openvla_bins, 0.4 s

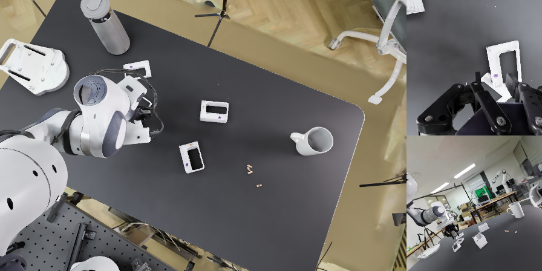R -221 -55 898, 3 11 99, -100 10 2, 43. Camera 964, 0 -20 -98

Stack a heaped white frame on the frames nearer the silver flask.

121 127 137 128 127 108 127
